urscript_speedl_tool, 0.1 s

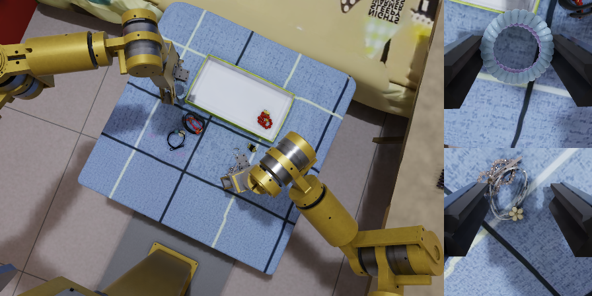R 57 1000 75, -5 99 11, 93 1 36, 49. L -121 994 311, 7 100 -2, -20 -1 -98, 52. Camera 1057, 0 99 15, 100 0 0

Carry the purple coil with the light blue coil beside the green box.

speedl(in_tool([-0.036, -0.005, 0.066, 0.00, 0.00, 0.00]), a=5) # right
rq_move(117) # right
speedl(in_tool([-0.087, -0.162, 0.079, 0.05, -0.01, -0.80]), a=5) # left
rq_move(153) # left
